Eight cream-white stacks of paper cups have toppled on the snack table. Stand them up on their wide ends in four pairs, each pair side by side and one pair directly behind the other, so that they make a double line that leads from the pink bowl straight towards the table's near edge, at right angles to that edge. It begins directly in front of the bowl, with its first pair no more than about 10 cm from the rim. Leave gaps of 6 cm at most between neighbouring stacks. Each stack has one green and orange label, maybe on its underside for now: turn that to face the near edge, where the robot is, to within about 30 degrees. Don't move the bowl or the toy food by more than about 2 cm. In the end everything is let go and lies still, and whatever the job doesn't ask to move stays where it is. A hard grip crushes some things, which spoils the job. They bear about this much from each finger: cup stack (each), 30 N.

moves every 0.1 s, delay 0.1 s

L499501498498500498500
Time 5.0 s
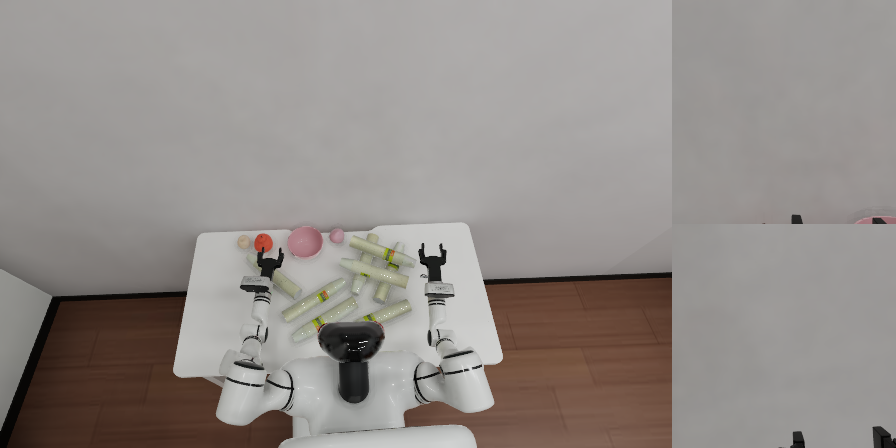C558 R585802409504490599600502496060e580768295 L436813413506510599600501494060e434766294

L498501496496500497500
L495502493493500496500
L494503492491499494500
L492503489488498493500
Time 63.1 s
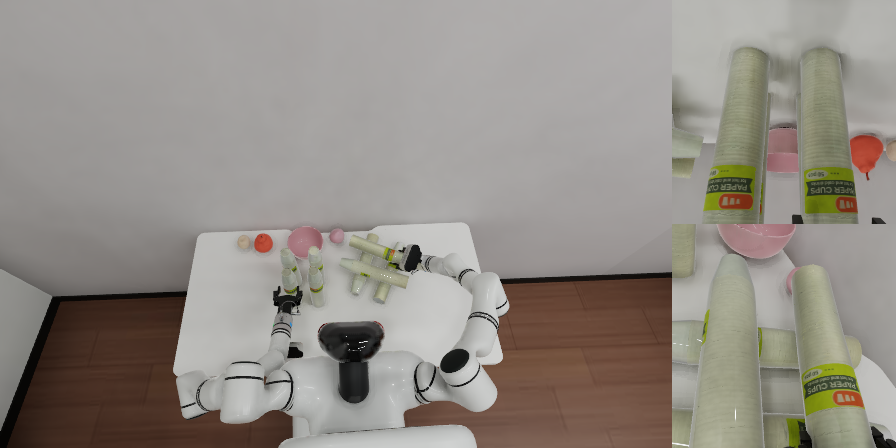C558 R558827410459577549538465586049e600728331 L457800367500547588400500500059e407755275

R501477503 L499496491
R500486501 L499498494
R501489501 L499499495e503502488
R500488501 L499498495e503502486
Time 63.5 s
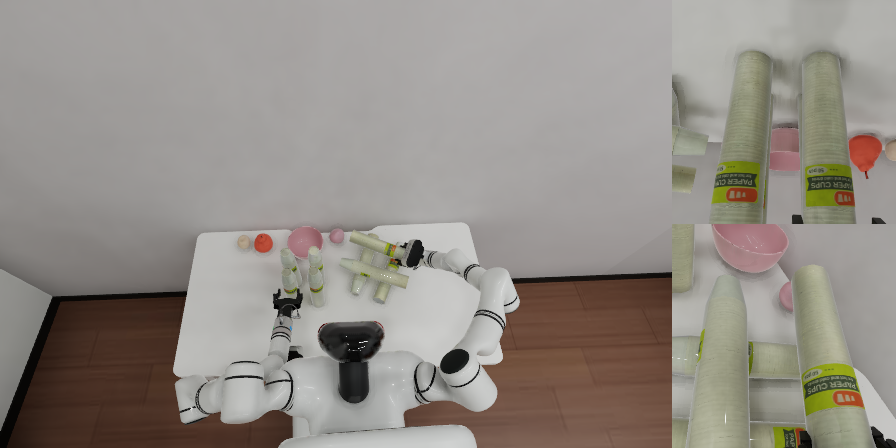C558 R558821410459576550537464586049e603722331 L456799364500547588400499501059e407755272

R500488502 L500498496
R500490501e506496496 L500498497
R501491501e506498496 L500498497
R500490502 L500498497
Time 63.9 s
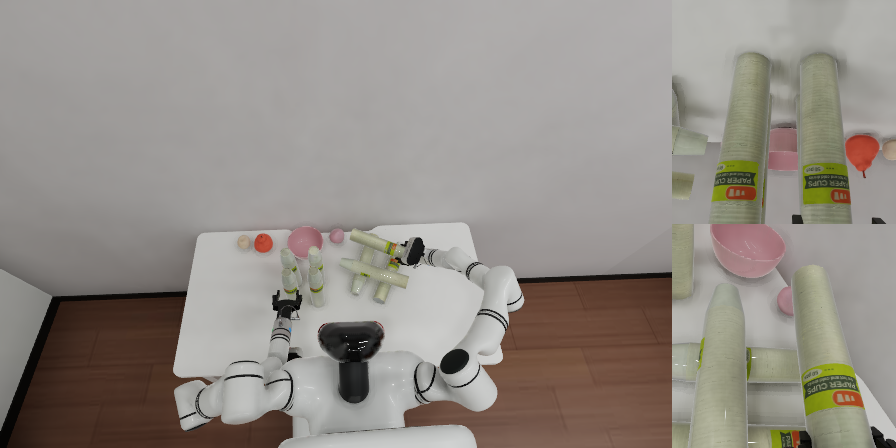C558 R558817410459577550538464586049e604719330 L457799363500547588400500500059e408755269

R500491502 L500499497e503501490
R499492501 L499499497e504502488
R501495501 L500499498
R501497501
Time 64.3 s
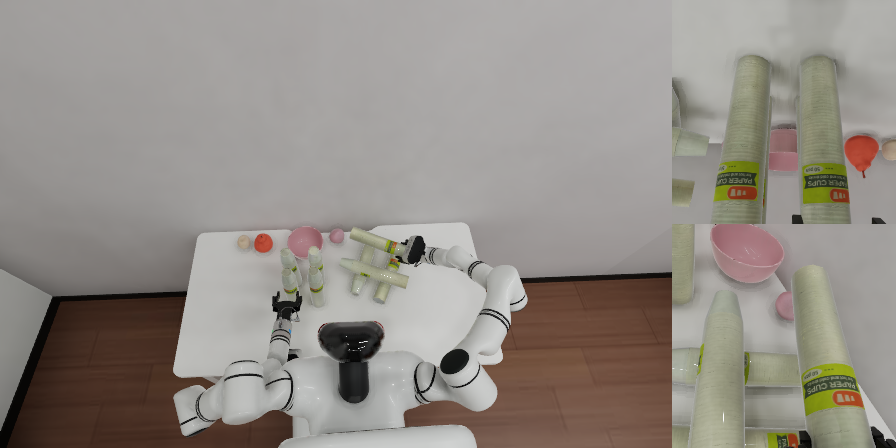C558 R558815410459576550538464586049e605717330 L456798362500547588400500500059e409755266

R501498501
R500499501
hold
hold
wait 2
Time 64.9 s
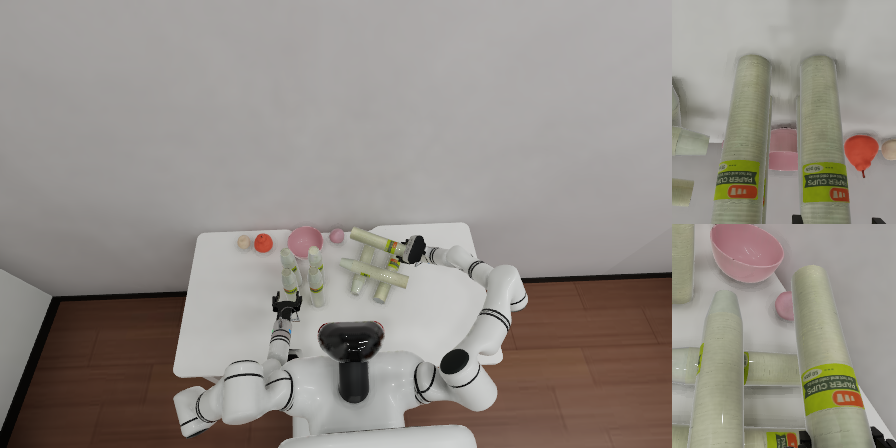C558 R558815410459576550538464586049e606717330 L457798362500547588400500500059e409755266

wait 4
R498498496502499499500 L502502498499501500500
R497497491505498498500 L505505495498502501500
R495498482508496496500 L508509492497504501500
R494497478509495495500 L509511491497505501500
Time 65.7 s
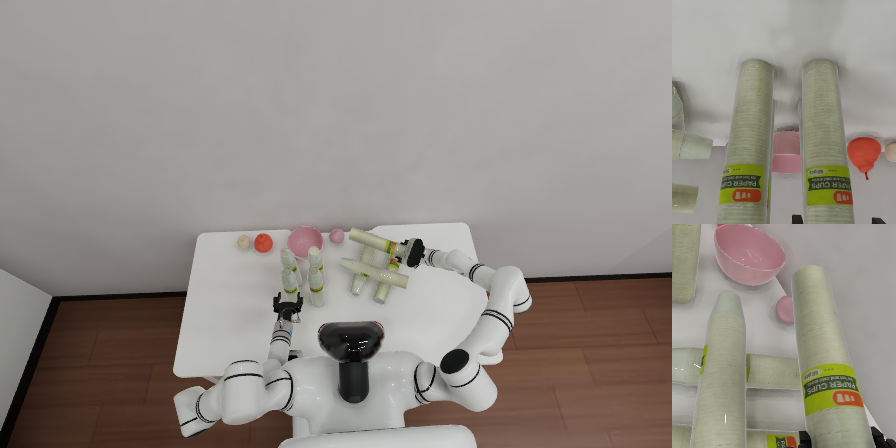C558 R557813408460573555534456583049e609716327 L459800360502549587400499503059e409755266

R492495475511493494500 L511512490496506502500e500500495
R494495473513491493500 L513514489495507503500e502501495
R496495477512489493500 L516515489495507502500
R498494483510488493500 L518515489494508502500
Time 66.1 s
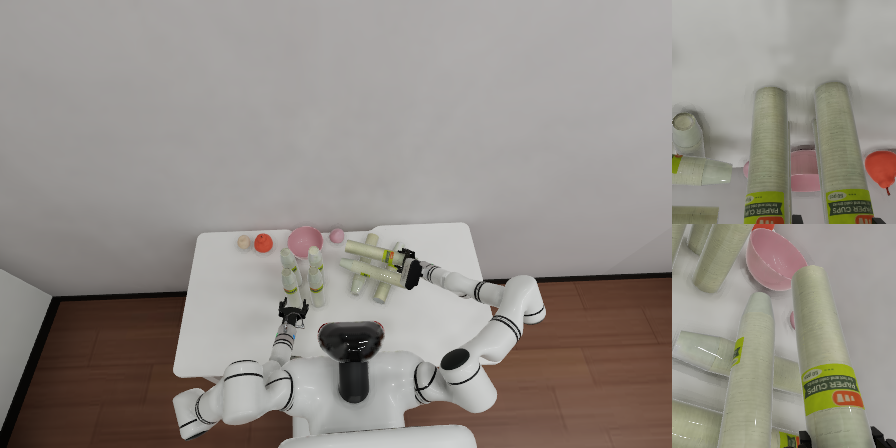C558 R554811397458567561517439578049e615718320 L464805356509554584401496513059e408755266

R505495494508486494500 L521514491494510502500
R508497500506483495500e512531467 L522512494494510502500
R515498507504484496500 L522511497494511503500
R513497510501484497500 L522510498494511503500e502502522
